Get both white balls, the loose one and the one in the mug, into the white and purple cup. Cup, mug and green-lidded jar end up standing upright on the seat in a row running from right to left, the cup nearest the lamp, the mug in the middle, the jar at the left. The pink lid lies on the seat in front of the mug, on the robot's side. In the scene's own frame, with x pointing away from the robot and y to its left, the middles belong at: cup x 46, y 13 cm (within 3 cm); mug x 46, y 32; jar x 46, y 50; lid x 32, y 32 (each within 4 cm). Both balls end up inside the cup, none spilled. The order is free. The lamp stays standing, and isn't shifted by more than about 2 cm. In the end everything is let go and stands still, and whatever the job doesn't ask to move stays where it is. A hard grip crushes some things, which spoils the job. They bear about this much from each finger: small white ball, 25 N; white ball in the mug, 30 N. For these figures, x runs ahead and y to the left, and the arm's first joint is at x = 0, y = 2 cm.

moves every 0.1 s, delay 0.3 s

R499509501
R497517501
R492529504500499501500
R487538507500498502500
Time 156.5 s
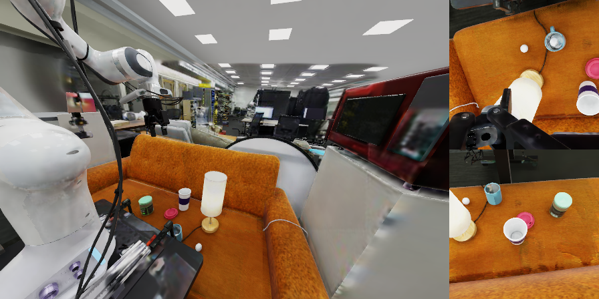C521 R432549389523595479417530548088e397452289

R482543509501498503500
R478544510501498503500
R477544510501499504500
R476543510501499504500
R476543510501499504500
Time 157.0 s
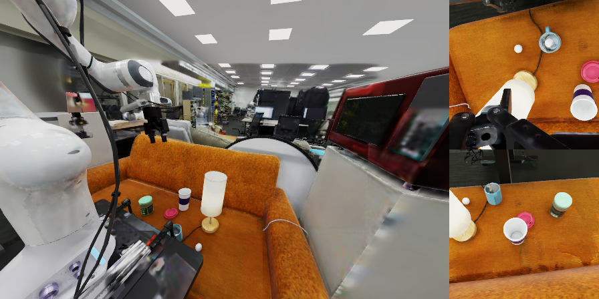C521 R429561391522596480415528544088e399451294

R476542510501498504500
R475542510502498504500
R475542510502498504500
R475542510502499504500
R475542510502499504500
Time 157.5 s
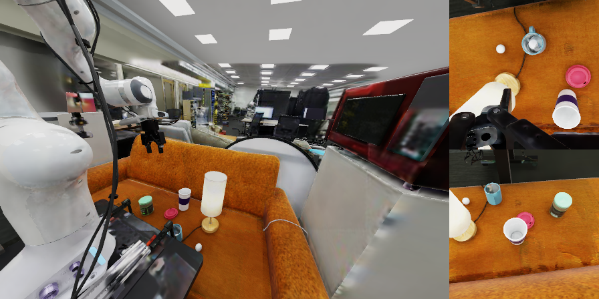C521 R422575394519596481412525541088e402450304

R476542510502499504500
R476542510502498503500
R477543510502497502500
R477543510502497502500
R477543510502497503500
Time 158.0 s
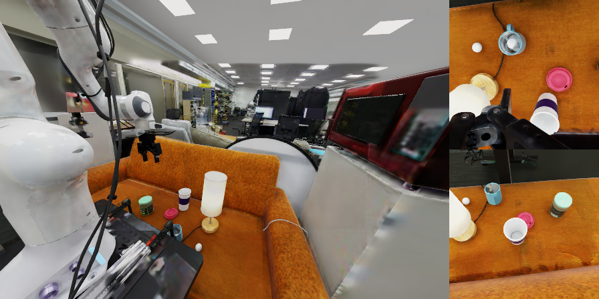C521 R413590397514598484410519538088e405450316

R477542510502498503500
R477542512502498503500
R476542513502498503500
R476542515502498503500
R477542516502498503500
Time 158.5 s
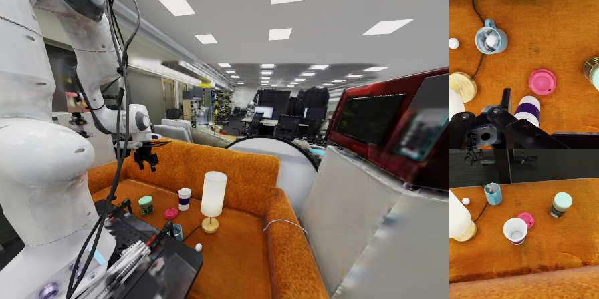C521 R404607400511599488407515534088e410455332

R478543516502498503500
R479544516502498502500
R479544516502498502500
R479544516502498502500
R479544516502498502500
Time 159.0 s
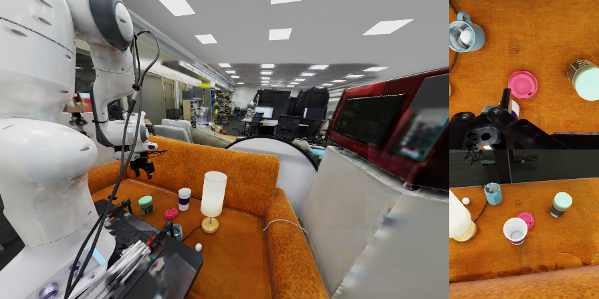C521 R395622403508599491405510530088e413462347

R480545516503498502500
R480545516503498501500
R480546516503498501500
R480546516
R481546517502498501500
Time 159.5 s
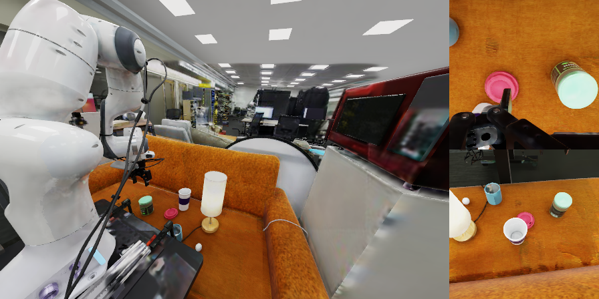C521 R387637406505600494404506526088e410474361

R482546517
R483545517502499501500
R489534514
R491531513503499500500
R493527513
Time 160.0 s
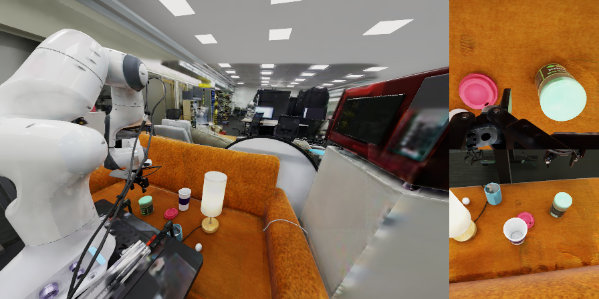C521 R379652410503600495403504523088e404486371

R494525512
R494521511
R496519510
R499516509502500500500
R501514509
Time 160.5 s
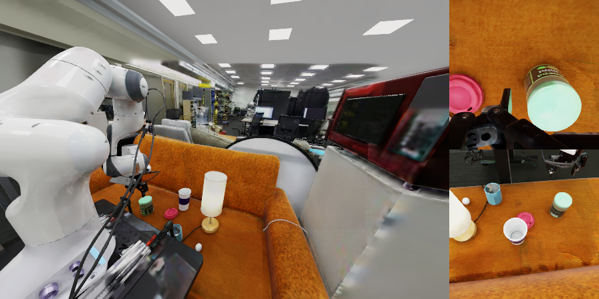C521 R376662412502600496402503522088e400496376

R502513508
R502512507
R501512507
R501511506
R501508506
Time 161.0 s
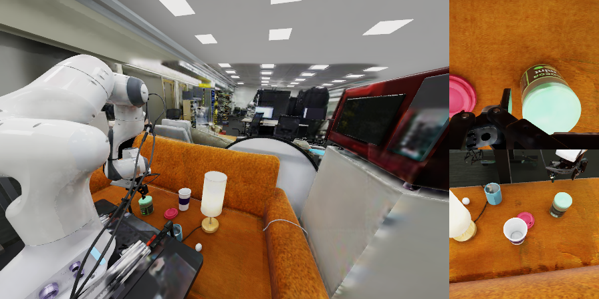C521 R375666413502600496402502522088e399500378

R501505505
R501503505
R502502505
R502501504
R502501503
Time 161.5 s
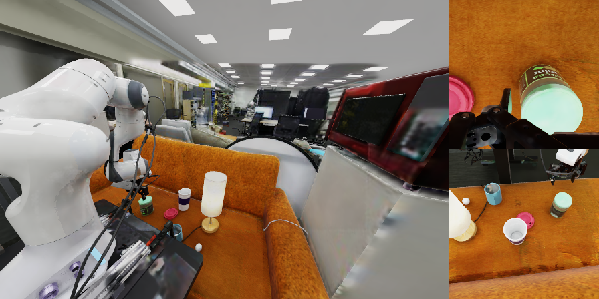C521 R375669414502600496402502522088e398503379

R501501502
hold
hold
hold
hold
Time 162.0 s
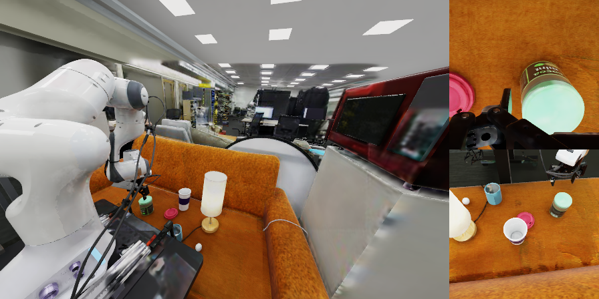C521 R375669415502600498402503522088e398504379

R500511503
R499523507
R499531510
R498536511
R498534512
R499531512
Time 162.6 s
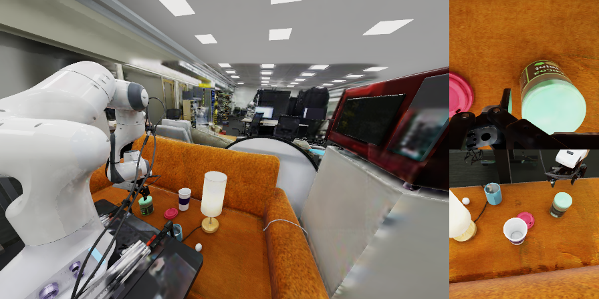C521 R375673416502600498403503522088e398507380

R500527514
R501525514
R501517511
R502515511
R503512511
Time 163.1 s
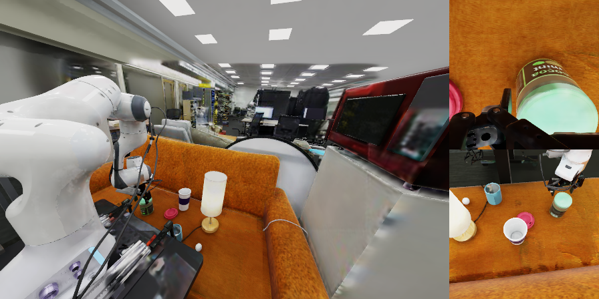C521 R375683420502600498403503523088e397517383

R504511511
R505508507
R505507506
R505508506
R505509507497499501500
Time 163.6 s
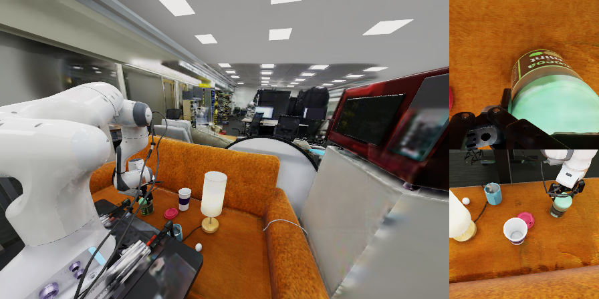C521 R375687424503600500403503523088e397523383

R505511507497499501500
R504510505497500502500
R501507502497500502500
R499503500497500502500
R499501499497500502500
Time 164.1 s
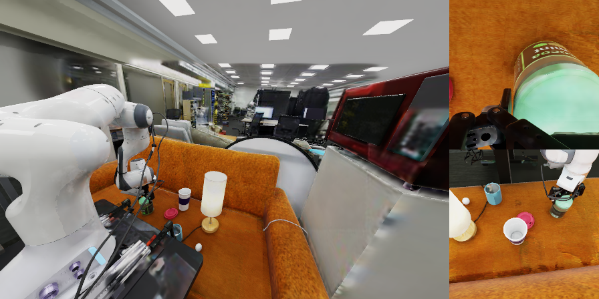C521 R377689427503600500402503522088e398525384

R499500499497500501500
R499499498497500501500
R499499498497500501500
R500499498498500501460
R500500499499500501460
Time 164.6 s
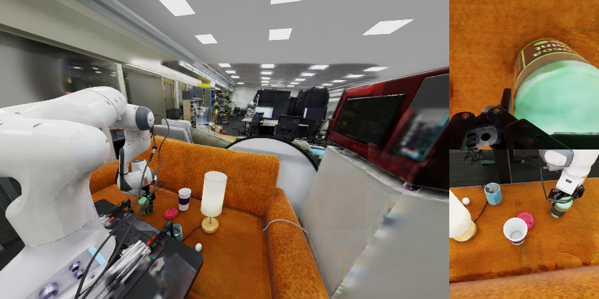C521 R377690427503600500402503522088e399526384

R501500499499500500460
R500500499500500500460
R500500499500500500460
hold
R499487499
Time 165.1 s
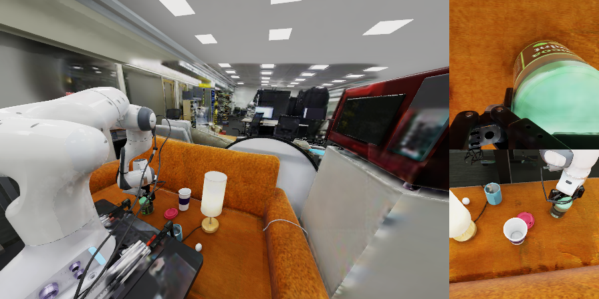C521 R377690427502600498402502522084e401526384

R499475500
R494468504
R491462508
R483466516
R477473521
R472482526499500500490
R469489531
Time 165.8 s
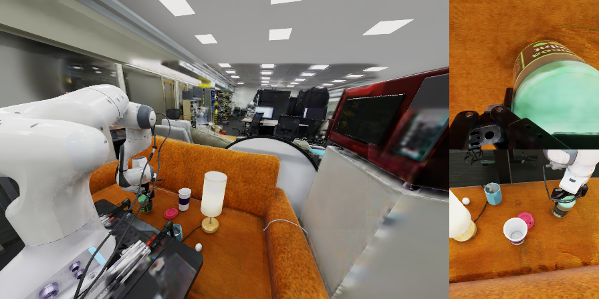C521 R374685430501600498402501522084e401524384

R468493535
R467498537500500500490
R467502537
R465504538
R464506539501499500490
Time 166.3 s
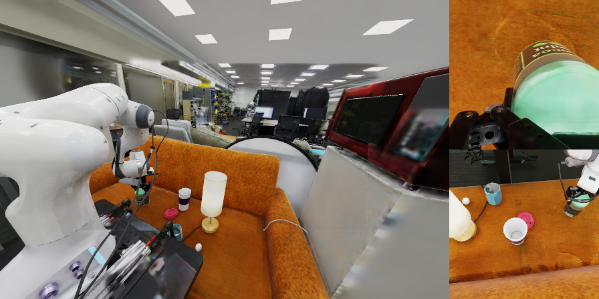C521 R363680438500600496403501522084e399523384

R465506538
R473506531
R478511527
R482514523
R485513520
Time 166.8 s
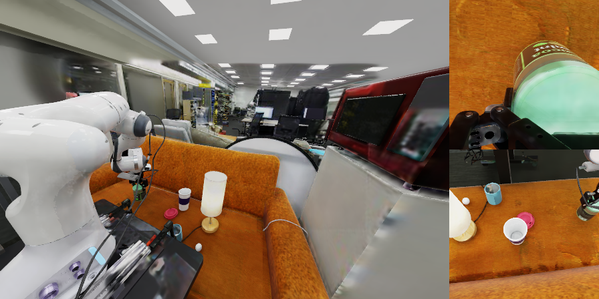C521 R352680449499600494402500522084e396532383

R488514516
R491514513
R493513510
R494509509
R494507508
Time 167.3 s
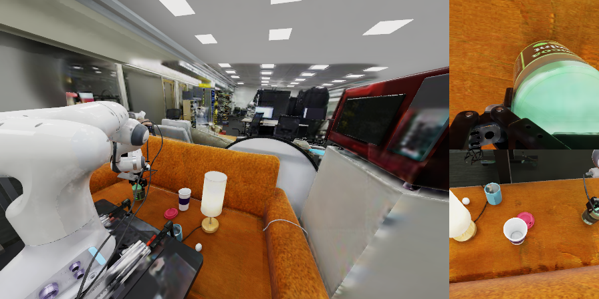C521 R347685454499600494402500522084e393542382

R494506508
R494506507
R494507507
R494504506
R494503505
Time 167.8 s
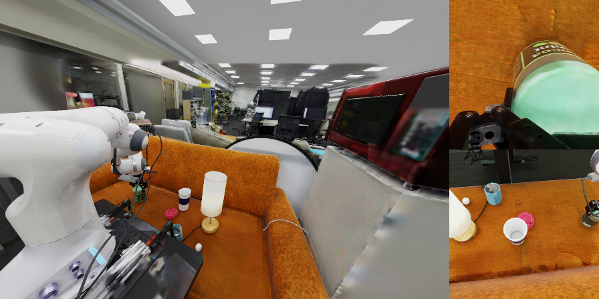C521 R347690455499600495403500522084e392547381

R495503503
R495503502
R495503502
R495503502
R496503501
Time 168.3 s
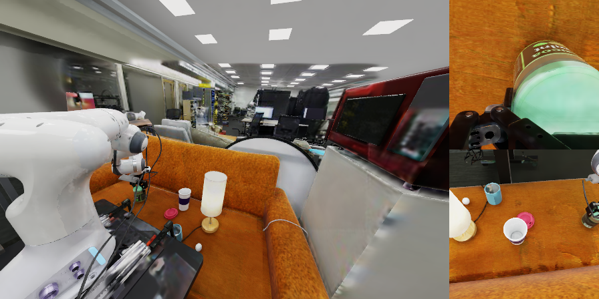C521 R347690456499600495403500522084e391549380

R498503501
R500503500
R502503499
R502503499
R503503499
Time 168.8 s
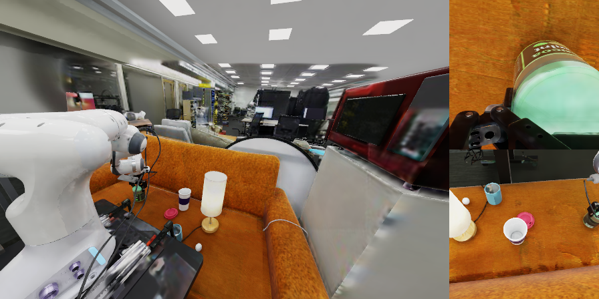C521 R345690456499600496402500521084e390550380

R503503499
R503503499
R503503499
R503503499
R503503499
R503503498500501500514
R503502498
R503502498
R502501499
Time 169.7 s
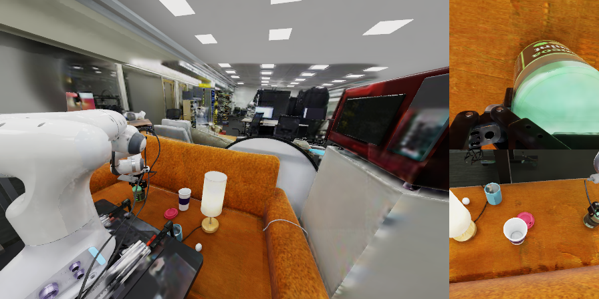C521 R345690457500600496402501521084e390551379

R496483495
R494468489
R494452477
R497440466
R508440462499501499500
